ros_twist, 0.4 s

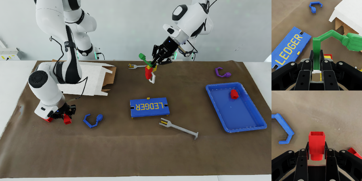R 648 -393 71, -2 -1 -100, 29 -96 0, 32. L 432 75 255, 29 -60 -74, -82 -55 12, 14. Camera 1041 -46 876, -58 3 -82, 2 100 2

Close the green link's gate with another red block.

right_twist: {linear: {x: -0.122, y: 0.119, z: 0.157}, angular: {x: 0.26, y: 0.13, z: 0.06}}
right_gripper: {position: 0.000}
left_twist: {linear: {x: 0.000, y: 0.000, z: 0.000}, angular: {x: 0.00, y: 0.00, z: 0.00}}
left_gripper: {position: 0.000}
